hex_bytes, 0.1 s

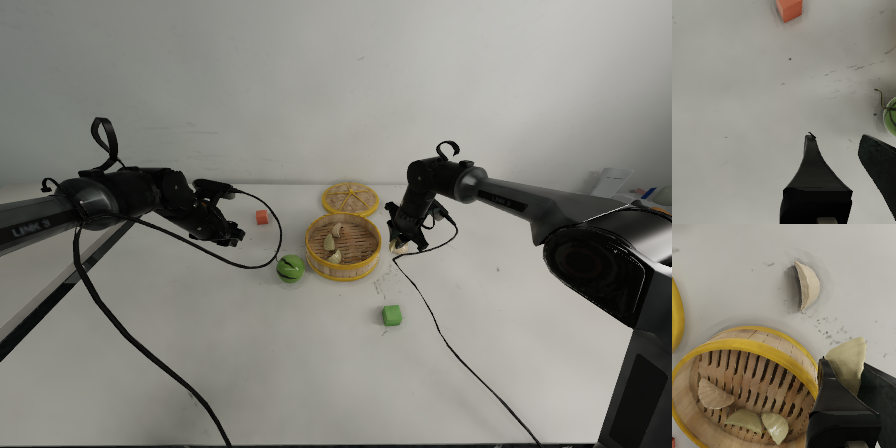R 167 430 404, -6 99 13, 43 15 -89, 18. L -251 384 364, 2 91 41, 97 8 -23, 38. Camera 529, 1 68 74, 100 -2 0

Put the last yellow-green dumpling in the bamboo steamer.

74A7418388367F1857FFF80080080080080080098F
